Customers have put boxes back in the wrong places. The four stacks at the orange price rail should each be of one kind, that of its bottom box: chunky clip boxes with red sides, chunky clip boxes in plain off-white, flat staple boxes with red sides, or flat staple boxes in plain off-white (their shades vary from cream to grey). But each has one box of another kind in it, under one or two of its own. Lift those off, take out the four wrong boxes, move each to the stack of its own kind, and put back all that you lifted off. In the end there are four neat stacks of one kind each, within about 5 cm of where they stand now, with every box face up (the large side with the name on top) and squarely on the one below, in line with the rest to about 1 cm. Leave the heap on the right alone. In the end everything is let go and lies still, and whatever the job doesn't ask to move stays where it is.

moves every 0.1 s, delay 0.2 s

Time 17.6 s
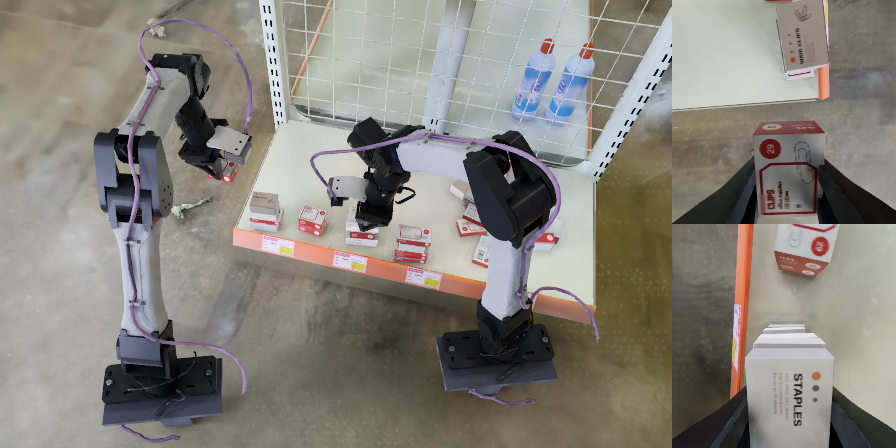C556 R509749416475597503512500599036 L438732436524597492470500405034

R515447496499500500490 L575504482499494499490
R537439487499499501490 L566515485498493500490
R557438479499497501490 L557523489498493500490
R570438474499495501490 L537525494498494500490
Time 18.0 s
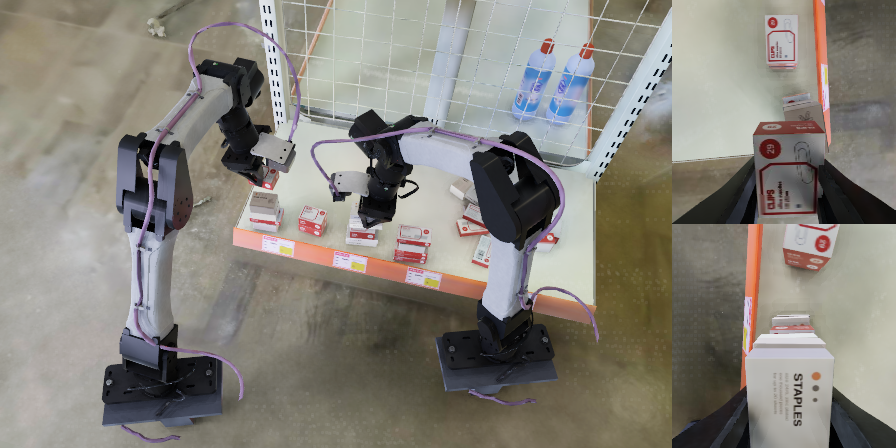C556 R512742415477597500513503599036 L462731430524597493467502406034

R572440470499492501490 L520525498497495501490
R563450470498491501490 L506521501497496502490
R554454472498491502490 L500520500496498502490
R535466484500494502490 L499519499496499503490
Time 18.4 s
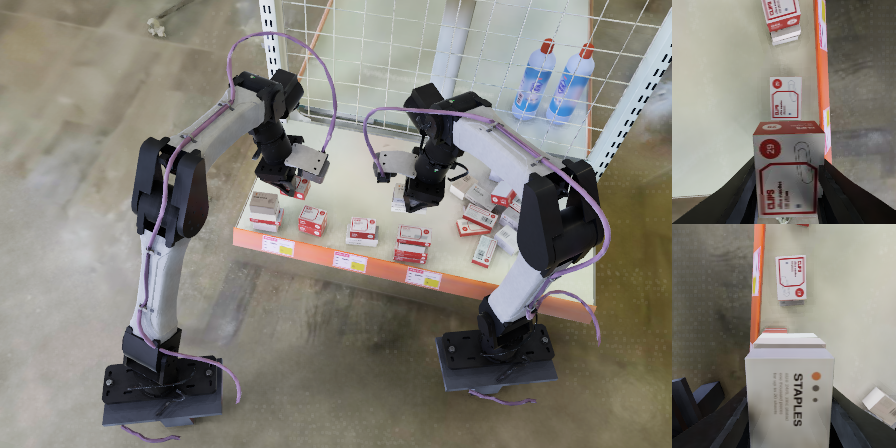C556 R533724411477597502515502599036 L475733426525597494468502405034

R520476493502497503490 L498519498495499503490
R507485497502498503490 L498519498495500503490
R501488498502498503490 L498519498496499503490
R499488499503498503490 L499518499496499502490
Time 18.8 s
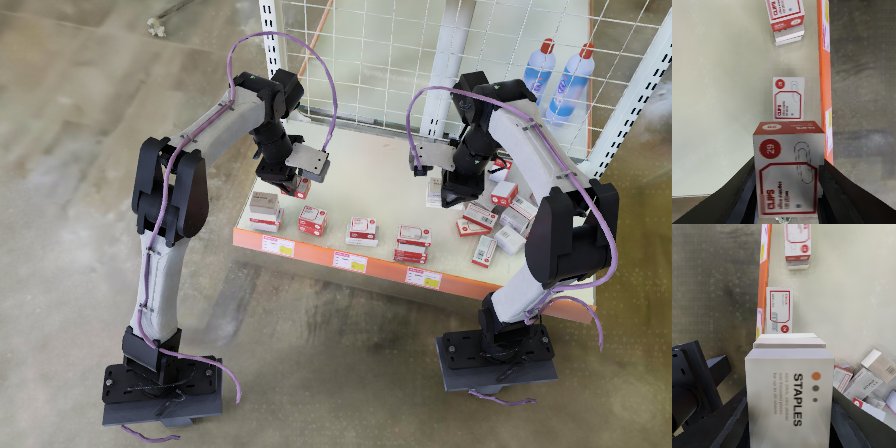C556 R546717408477597501514503599036 L475733427526596494469502405034

R498488499503498503490 L499517499496499502490
R498488499503498503490 L498516499496499502490
R498488499503498503490 L499511498498500502490
R499489499503499503490 L499505499
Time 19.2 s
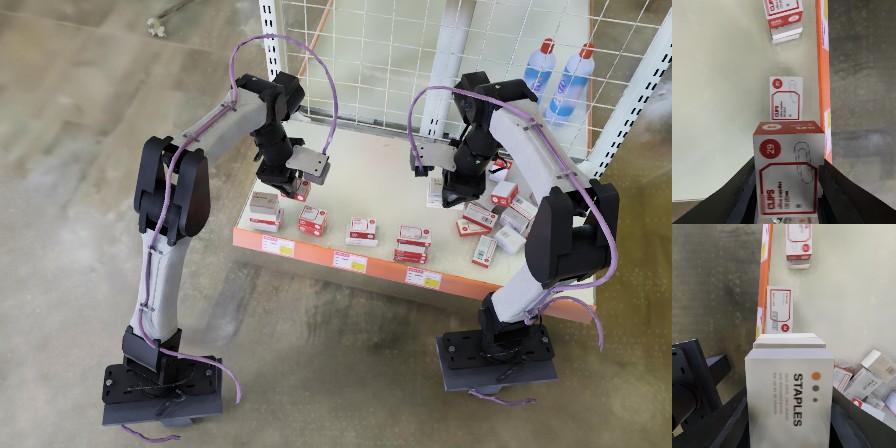C556 R546717408477597500513503599036 L475736426524597492469500405034

R500492499
R500496499 L499498502
L499498501
hold
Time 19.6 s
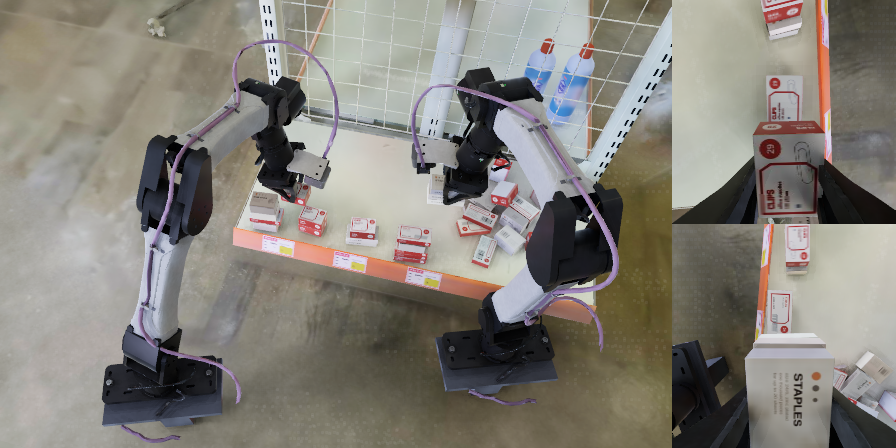C556 R546714408475597503512500599036 L475738426524597491469498405034

hold
L499498501500500500469
L499498500500500500470
L499498500500500500469
